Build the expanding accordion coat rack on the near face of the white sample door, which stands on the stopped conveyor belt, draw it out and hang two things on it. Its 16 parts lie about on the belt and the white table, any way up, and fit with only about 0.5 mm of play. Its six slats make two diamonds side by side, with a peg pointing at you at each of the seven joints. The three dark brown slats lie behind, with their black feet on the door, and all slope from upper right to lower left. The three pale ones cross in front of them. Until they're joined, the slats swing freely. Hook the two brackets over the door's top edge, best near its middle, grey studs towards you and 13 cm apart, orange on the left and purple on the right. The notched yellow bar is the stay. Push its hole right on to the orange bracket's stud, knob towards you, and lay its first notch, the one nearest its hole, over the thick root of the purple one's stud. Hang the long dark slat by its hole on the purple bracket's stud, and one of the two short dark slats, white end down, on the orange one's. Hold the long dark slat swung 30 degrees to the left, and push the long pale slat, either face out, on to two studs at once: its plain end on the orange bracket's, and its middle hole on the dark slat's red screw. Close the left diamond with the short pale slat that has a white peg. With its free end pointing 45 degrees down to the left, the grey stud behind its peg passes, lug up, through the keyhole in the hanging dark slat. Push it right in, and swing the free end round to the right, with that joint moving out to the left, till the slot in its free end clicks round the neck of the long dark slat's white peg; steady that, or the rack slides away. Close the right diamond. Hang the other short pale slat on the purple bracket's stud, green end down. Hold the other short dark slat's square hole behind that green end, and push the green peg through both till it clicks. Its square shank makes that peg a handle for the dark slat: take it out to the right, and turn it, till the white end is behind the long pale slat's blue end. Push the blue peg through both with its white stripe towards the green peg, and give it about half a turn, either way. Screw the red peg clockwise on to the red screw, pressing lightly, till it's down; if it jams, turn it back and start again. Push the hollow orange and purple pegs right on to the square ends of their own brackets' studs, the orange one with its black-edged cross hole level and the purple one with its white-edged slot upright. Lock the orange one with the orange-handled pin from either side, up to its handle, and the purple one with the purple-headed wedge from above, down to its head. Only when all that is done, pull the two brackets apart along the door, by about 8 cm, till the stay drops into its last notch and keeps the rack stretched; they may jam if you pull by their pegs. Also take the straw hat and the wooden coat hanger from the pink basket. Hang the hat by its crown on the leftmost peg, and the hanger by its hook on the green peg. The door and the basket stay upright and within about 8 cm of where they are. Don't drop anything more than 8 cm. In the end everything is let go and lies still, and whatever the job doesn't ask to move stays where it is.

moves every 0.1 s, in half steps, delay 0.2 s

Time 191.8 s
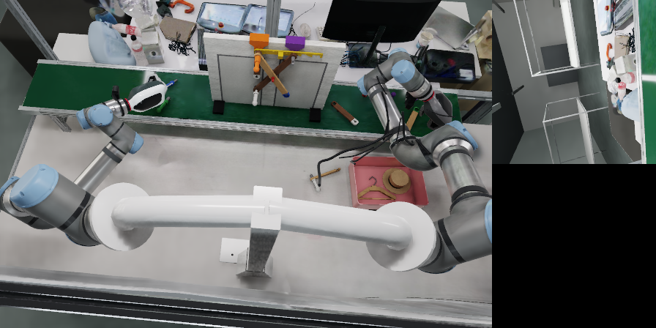C566 R703836457515587546586512450042 L401821487488570570597493523014

L542484461439460436491
L547482458441462435491
L554472461442462431491
L561468461443462429491
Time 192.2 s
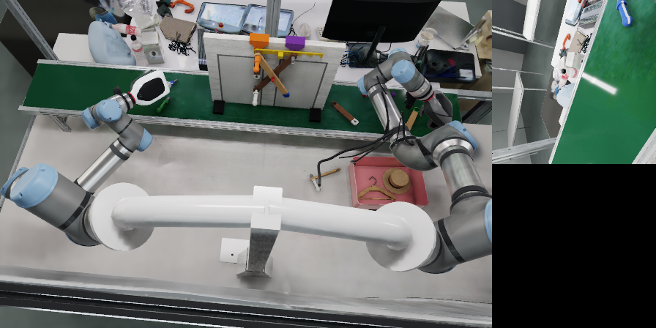C566 R703836457515587546586512450042 L408819480506593536580474554014

L568458465443464427491
L569450467445464428491
L574438472447466426491
L575430477447466426491
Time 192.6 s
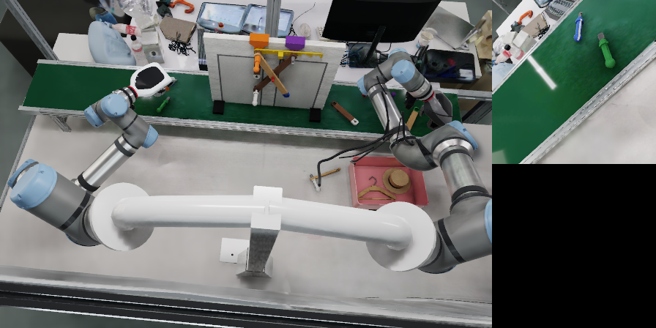C566 R703836457515587546586512450042 L420813473543590508550469581014

L576420483450466425491
L573416488450466425491
L571410494450466423491
L570410498450466423491
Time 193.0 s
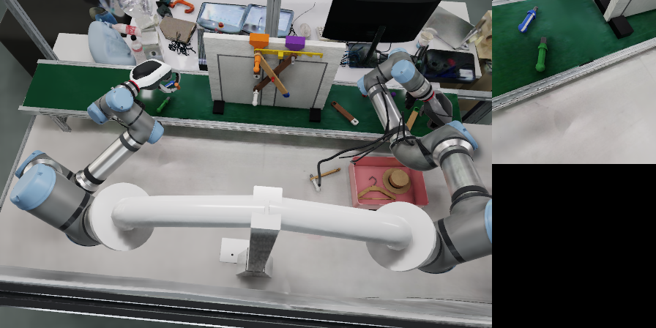C566 R703836457515587546586512450042 L433799469579561497518482597014

L569410504450466423491
L567412505450466423491
L576426501449464427491
L583442497447464430491
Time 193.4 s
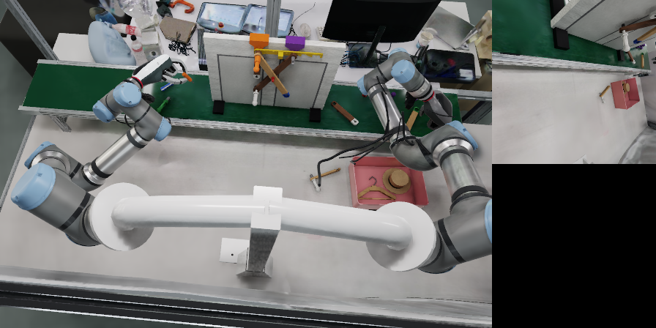C566 R703836457515587546586512450042 L445783469599517504495510599014

L608468476450470443491
L622484461454476452491
L638476456459482456491
L638454463462484450491
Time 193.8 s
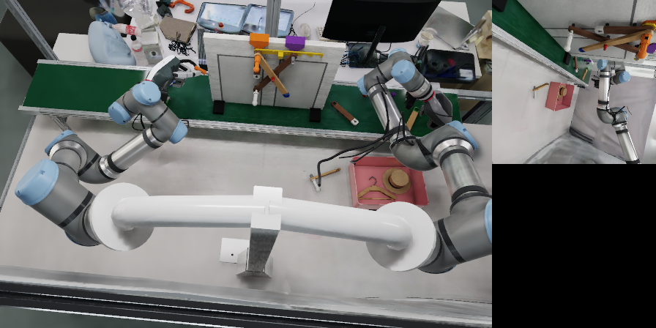C566 R703836457515587546586512450042 L462776466596484524486545588014

L631432485461482439491
L623426502456480432491
L592440530464482442491
L569462541473488459491
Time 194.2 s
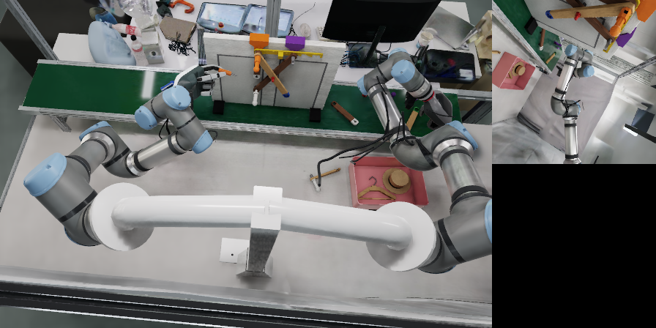C566 R703836457515587546586512450042 L486765463581460542497569573014

L533488545488494483491
L518494537494498492491
L501498523
L502498511
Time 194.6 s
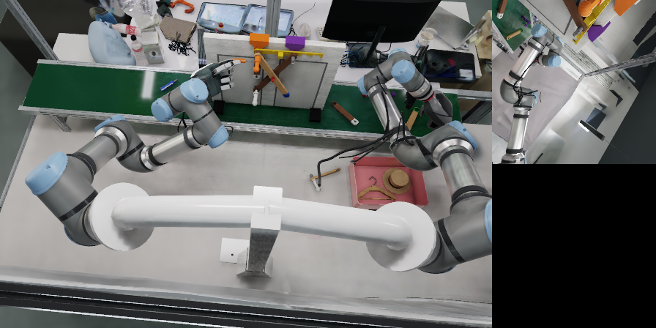C566 R703836457515587546586512450042 L494761470571452551506577564014

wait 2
L504498501499500498491
L506500501497500495491
L506500499496502493491
L507502497497502493491
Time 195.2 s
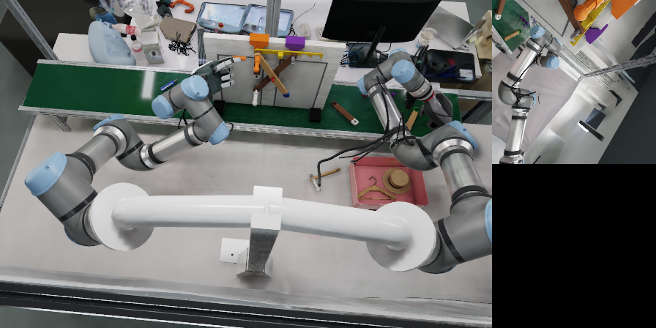C566 R703836457515587546586512450042 L494761471570451552507577563014

L502504499
L500502500
L500504498
L500504498
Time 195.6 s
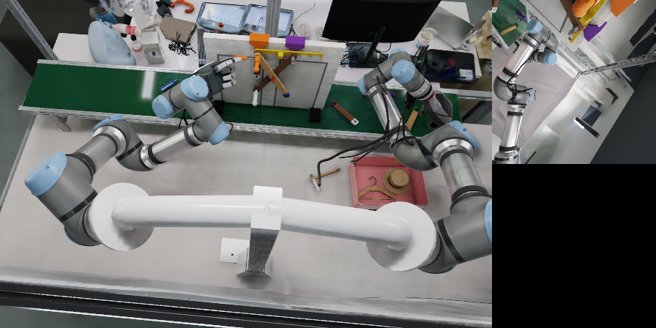C566 R703836457515587546586512450042 L495760471569449552510577563014

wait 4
L502502499
L504502499
L509502498
L513500499
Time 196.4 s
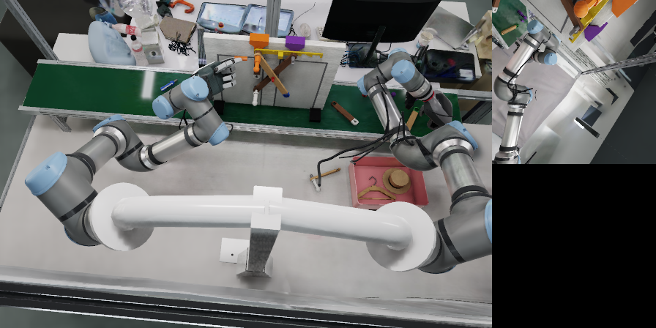C566 R703836457515587546586512450042 L496761471569450552510577563014

L515500499
L515498499
L513498499
L510498500
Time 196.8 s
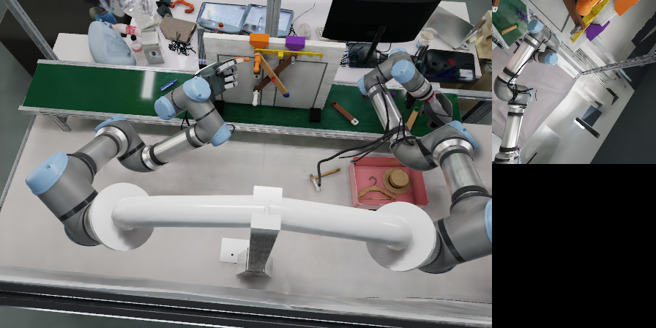C566 R703836457515587546586512450042 L497761470569450552510577563014

L506500501
hold
hold
hold
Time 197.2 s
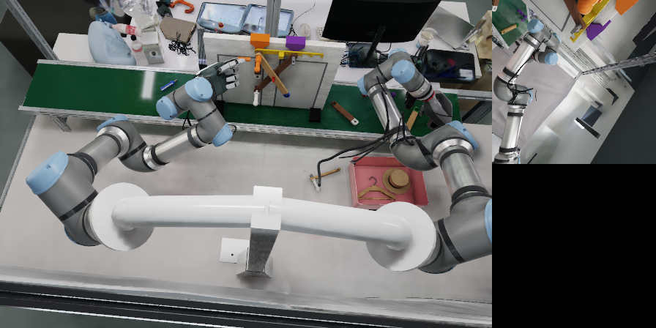C566 R703836457515587546586512450042 L499761470569450552510577563014

hold
L500498500500500502491
L500498498
L500498498
L500498498
L500500498
L502500500
hold
L501500502
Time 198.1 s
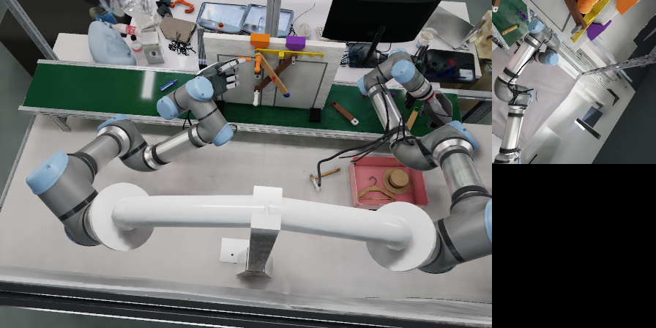C566 R703836457515587546586512450042 L499761470570450552509578562014

L501500502
L501498502
L502496500
L502496499
L500498498
hold
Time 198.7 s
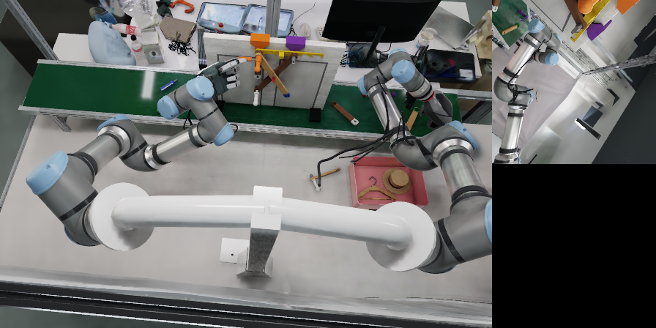C566 R703836457515587546586512450042 L500761470570450552509578562014

hold
L502500499
L507500497
L507500497
L504502499
hold
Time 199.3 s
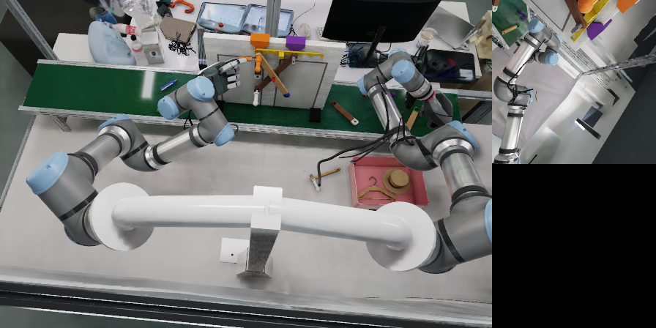C566 R703836457515587546586512450042 L500761470570450552509578562014

hold
L504502501
L506502499
L513500499
L515498497
L517500498
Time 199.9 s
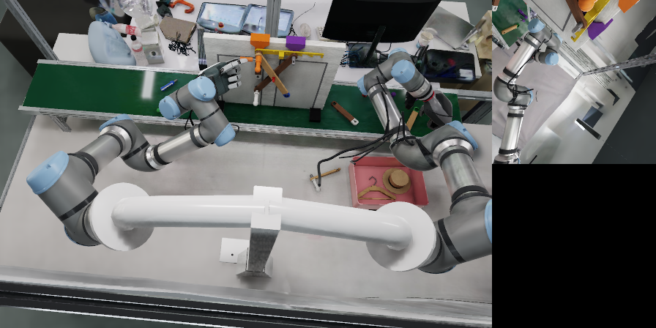C566 R703836457515587546586512450042 L501761470570450552509578562014

L516500500
L513500499
L506500499
hold
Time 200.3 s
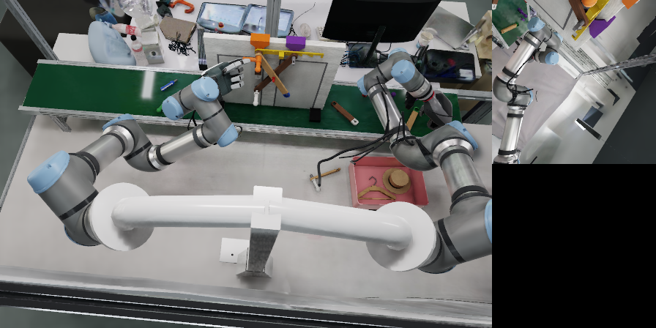C566 R703836457515587546586512450042 L504761470570450552509578562014

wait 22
L502500500500500500529
L500500500500500500529
L500500500500500500519
L498500501500500500507
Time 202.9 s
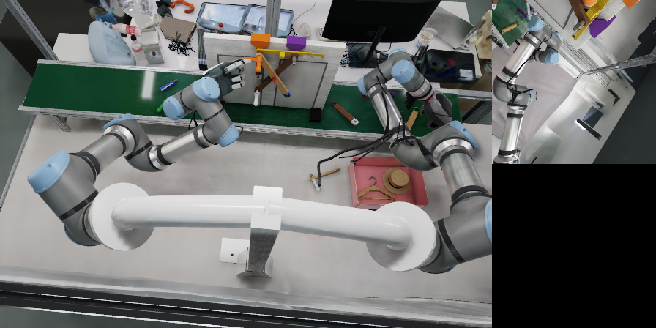C566 R703836457515587546586512450042 L504761470570450552509578562027

L498500501500500500505
L498500501500500500505
L497500503500500500505
L497500503500500500505
L498500501500500500505
L498502500500500500505
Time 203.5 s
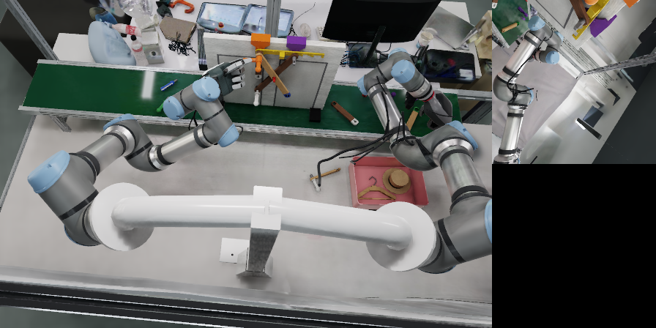C566 R703836457515587546586512450042 L504761470570450551510578562029

L498502500500500500505
L491506494500500500505
L486510489500500500505
L465526473500500500505
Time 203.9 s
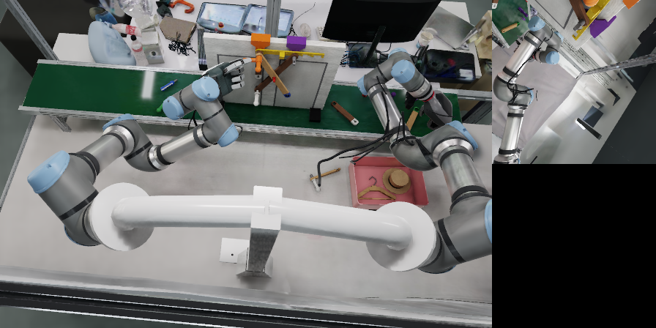C566 R703836457515587546586512450042 L504761470570450552509578562029

L452540460500500500505
L450540460500500500505
L462530469500500500505
L481516483500500500505
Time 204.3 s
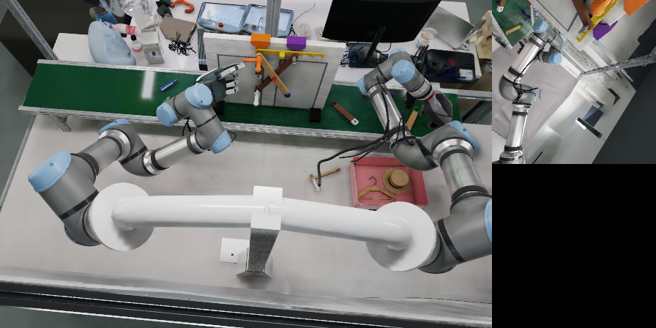C566 R703836457515587546586512450042 L496767464570450552509577563029

L494508490500500500505
L500502498500500500505
L502502499500500500505
L502500499500500500505
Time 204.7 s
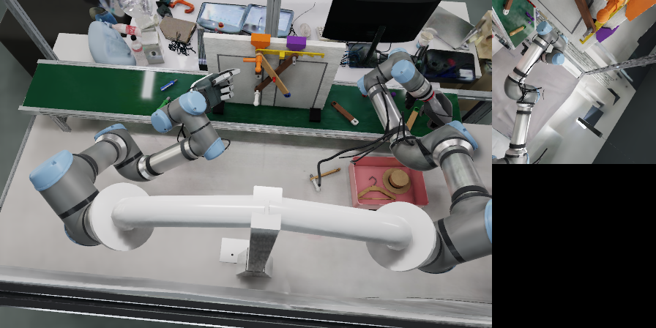C566 R703836457515587546586512450042 L493768462570450552509577563029

L502500499500500500505
L502500499498500500505
L502500499500500500505
R488508497 L502500499500500500505
R477518495 L500502500500500500505
R451536489 L500500500500500500505
R438550483 L500500500500500500505
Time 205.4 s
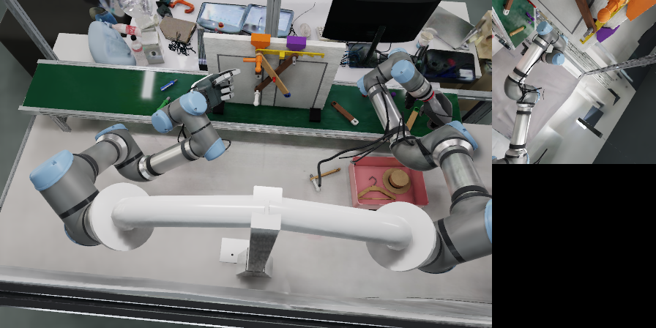C566 R702837457515587547586512450042 L494768462570450552509577563029

R432556482 L498500501500500500505
R440554484 L498500500500500500505
R459546490 L498500500500500500505
R478540497 L498498501500500500505
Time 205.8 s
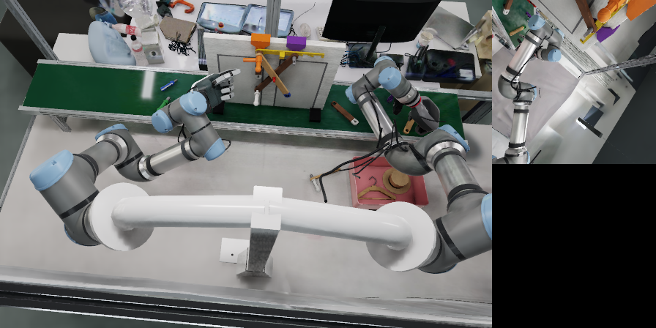C566 R691845454515587547586512450042 L494769462570450552509578562029

R494530501 L500500502500500500505
R495522503 L500500500500500500505
R496510501
R496506501
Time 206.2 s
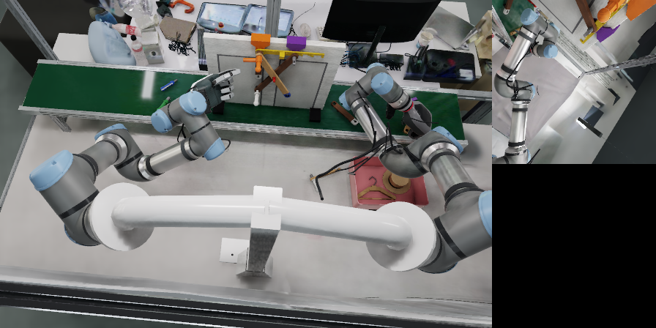C566 R689851454515587546586512450042 L494768462570450552509577563029

R496502501
hold
hold
hold
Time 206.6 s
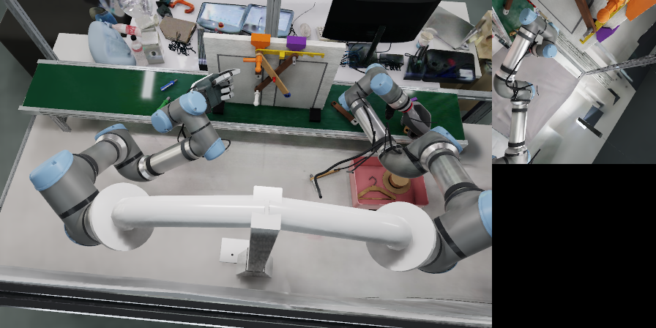C566 R688852454515587546586512450043 L494768462570450552509577563029

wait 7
R498502500500500502485
R498502500500500502485
R498506500500500502494
R501504502
R501506502
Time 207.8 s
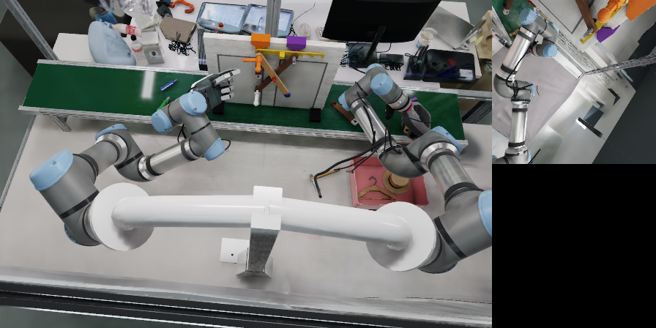C566 R688852454514588546586512450029 L494768462570450552509577563029

R500506502
R500508502
R500508502
R500508502
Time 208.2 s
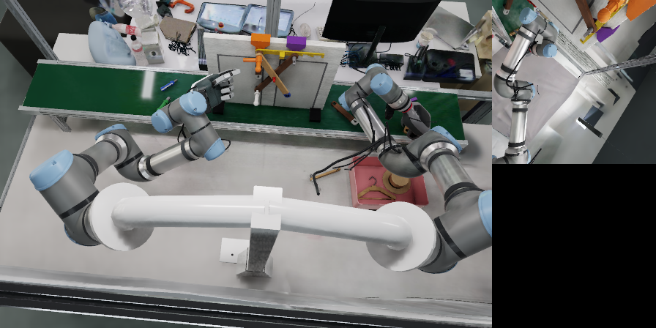C566 R688852454515588546586512450028 L494768462570450552509577563030

R500508502
R500508502
R500508502
R500508502
R500508502
R500508502
R500508502
R500508502
R500508502
R498508501
R498508501
R500508502
R500508502502498500471
R500508502502498500471
R498506500500500500482
R498506500500500502482
R498506500500500502482
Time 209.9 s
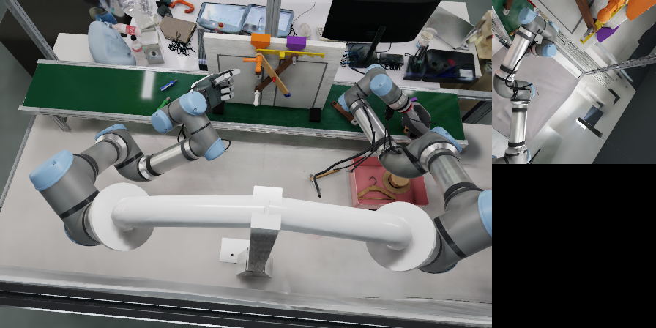C566 R688853454515587547586512450024 L494768462570450552509577563030

R498506500
R498506500
R498506500
R498506500
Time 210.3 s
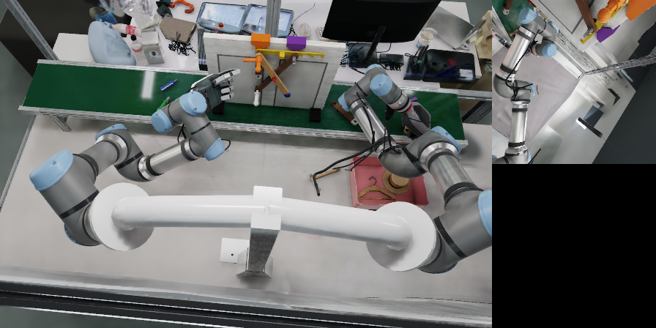C566 R688853454515587546586512450024 L494768462570450552509577563030

R498506500
R498506500
R498506500
R498506500
R498506500
R498506500
R498506500
R498506500
R498506500
R498490500
R498474500
R500458500
R504452499
R504470499
R502486499
R504498499
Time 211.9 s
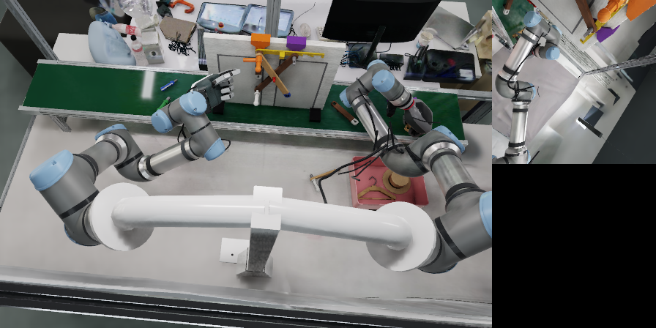C566 R687846454514587547586513450024 L494768462570450552509577563030

R504498499
R504498499
R504498499
hold
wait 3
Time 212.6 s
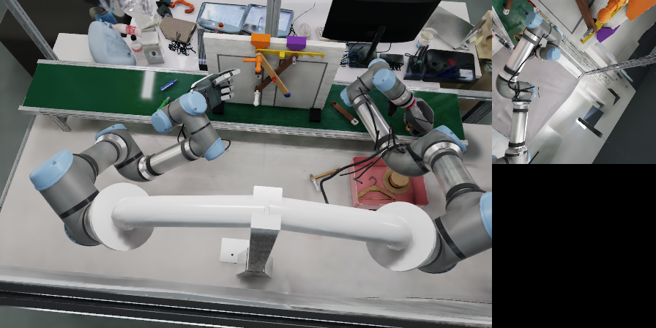C566 R688845454514587546586513450024 L494768462570450552509577563030

R500490500
R500478500
R500470500
R500468500
R500480500
R500490500
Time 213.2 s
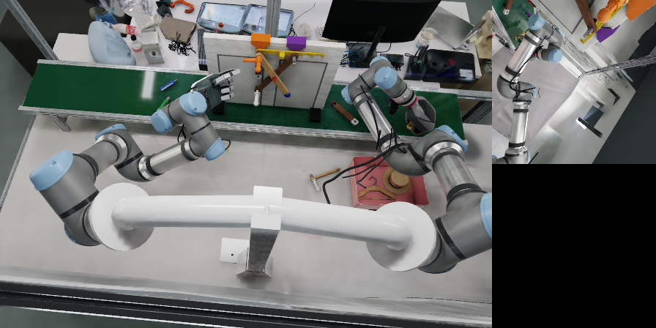C566 R688841454514587546586513450024 L494768462570450552509577563030

hold
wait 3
R495490503504502501490
R491478504508504502490
R464460506533516508490
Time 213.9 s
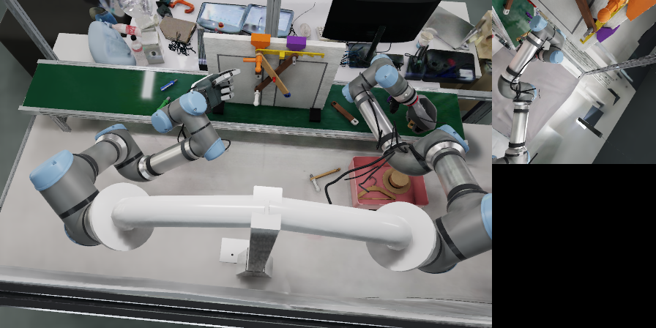C566 R688840454514587547586513450024 L494768462570450552509577563030

R441450505554526515490
R410440491575538522490
R397438476578542526490
R375438465573538529490
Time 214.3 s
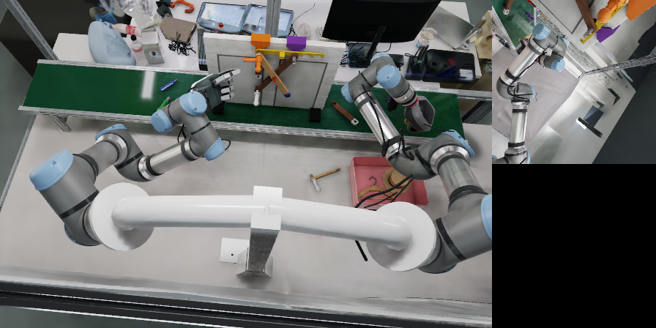C566 R679831455516572567577534446024 L494768462570450552509577563030

R363442462567532530490
R353444468558524532490
R352448474556520534490
R350448483551516539490
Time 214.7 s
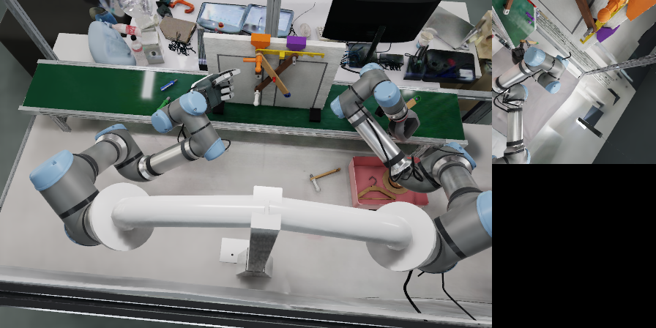C566 R656819448523540589556569454024 L494768462570450552509577563030

R347446489548514542490
R347442495546514548490
R347442497547516552490
R350438502547520562490
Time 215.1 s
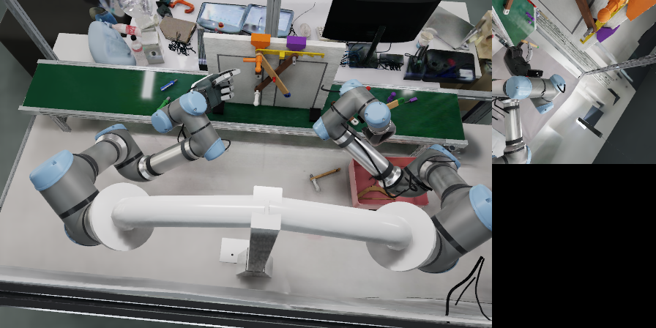C566 R629809446525518595532592475023 L494768462570450552509577563030

R351434506545524570490
R360432510539526579490
R364432511536528584490
R374434514530526591490
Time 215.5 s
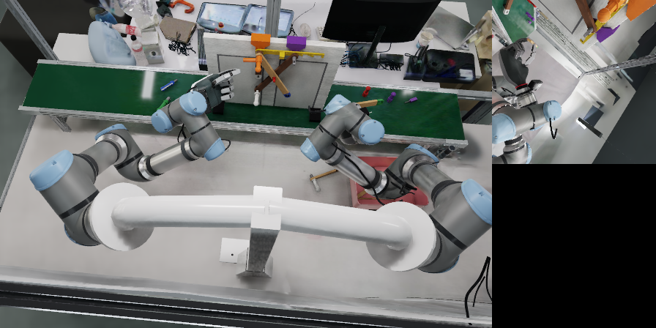C566 R604798447535502594489599501023 L494768462570450552509577563030

R373436515525524594490
R373436515516518598490
R369436517512514599490
R363430513506506598490
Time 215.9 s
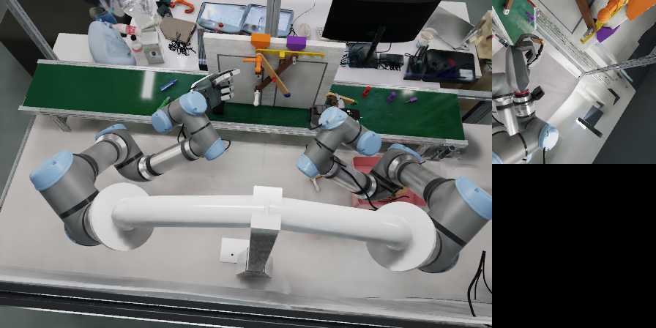C566 R582786450546511588439576522023 L494768462570450552509577563030

R360428510503500593490
R363422505500492588490
R368422502499488584490
R405440519498488561490
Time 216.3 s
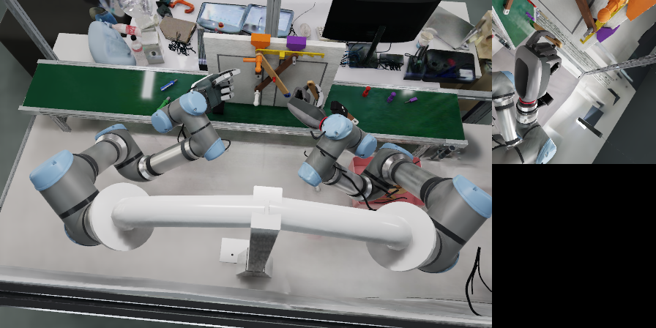C566 R558773452534533588407528525023 L494768462570450552509577563030

R440462537497492538490
R479486546499496514490
R491492539499498506490
R501500523
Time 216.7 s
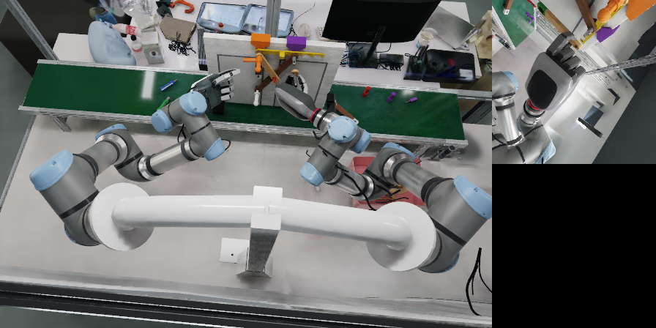C566 R545765457518542589402499520023 L494768462570450552509577563030

R500500510
hold
hold
hold
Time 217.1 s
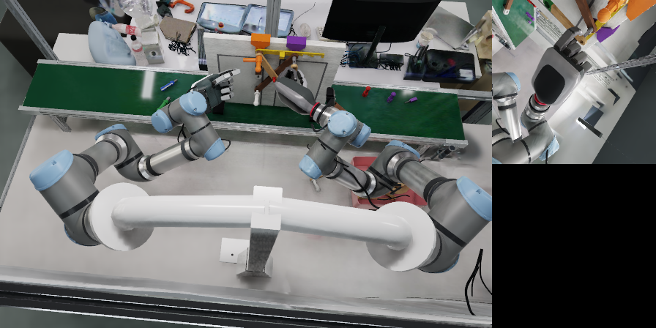C566 R545765460517542589402500519023 L494768462570450552509577563030

R497502503497502503490
R496502507492502506490
R497502514492502508490
R496498518492502506490
R499498522
R501498523
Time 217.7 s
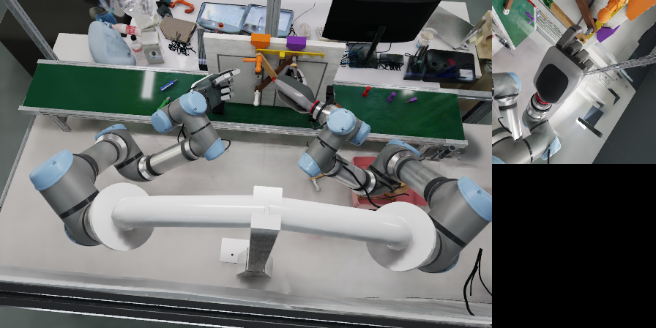C566 R545765462517547587402497521023 L494768462570450552509577563030

R502498517
R501500513
R501500506
hold
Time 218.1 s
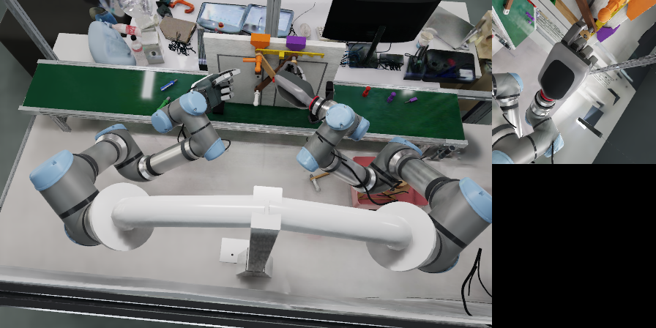C566 R545765465517548586402496521022 L494768462570450552509577563030

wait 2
R501498504
R501498506
R502496509
R500496510
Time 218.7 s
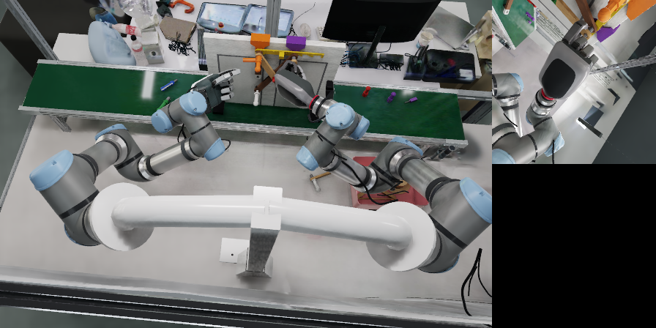C566 R545765466517548586402496521022 L494768462570450552509577563031

R500496510
R500498510
R500496508
R500496510
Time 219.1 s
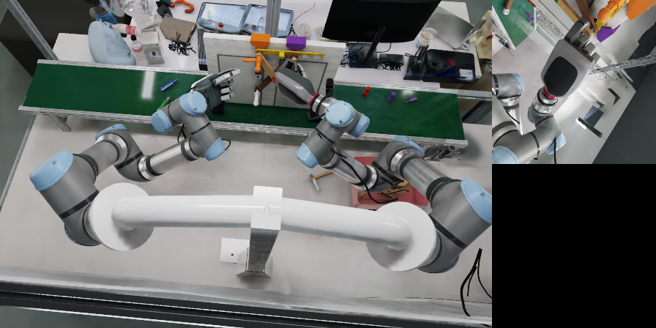C566 R545765468517548586402497521022 L494768462570450552509577563031

R500500508
R500500508
R499498504
hold
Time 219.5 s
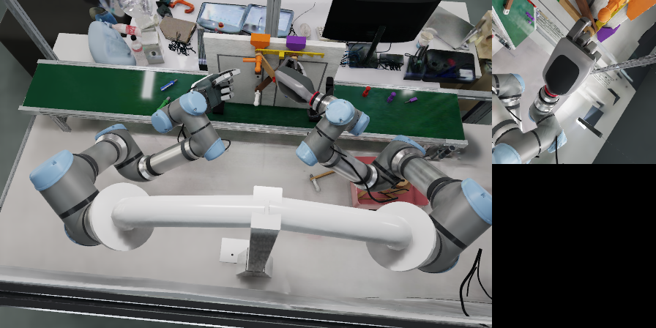C566 R545765469517548586402496521022 L494768462570450552509577563031

hold
hold
R500500500500500500530
R500500500500500500530
R500502500500500500522
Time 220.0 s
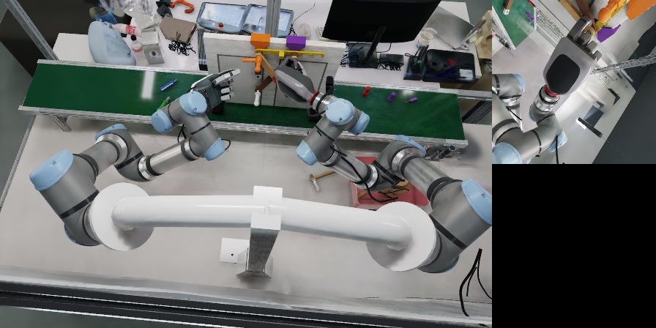C566 R545765470517548586402496521022 L494768462570450552509577563031

R500502498500500500506
R499502496
R499502494
R498504489
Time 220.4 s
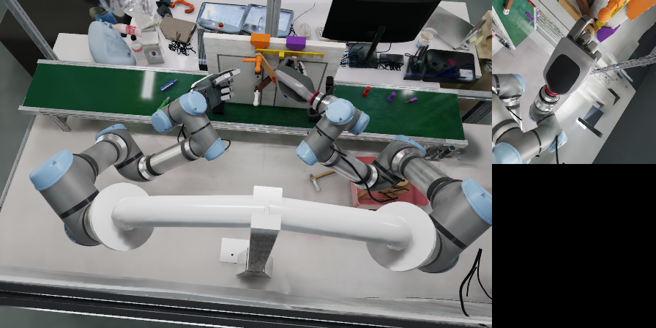C566 R545765469517547586402496521038 L494768462570450552509577563031

R499502487
R498502467
R494502445
R492502437
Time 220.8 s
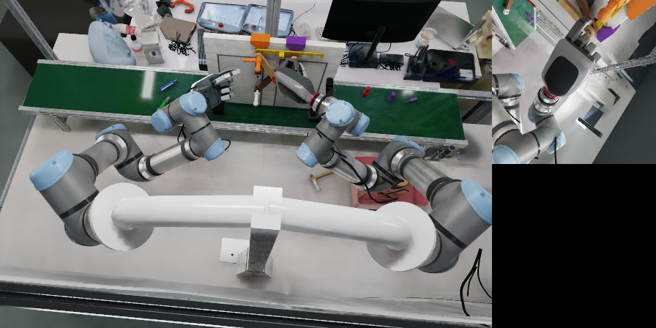C566 R545765467517548586402496522038 L494768462570450552509577563031

R492500445
R497500470
R497500485
hold
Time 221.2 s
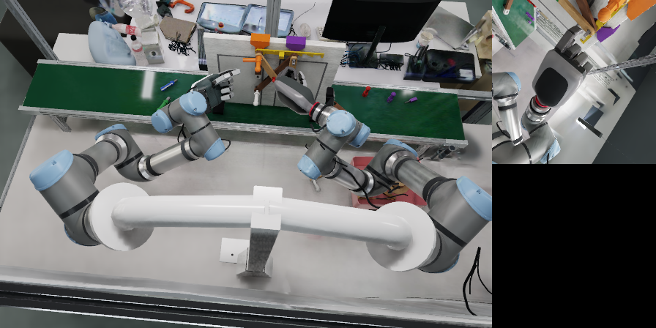C566 R544765457517548586402496522038 L494768462570450552509577563031

hold
R517518496496502501510
R535536490491502502510
R580564482483508504507
R610574478478512505500
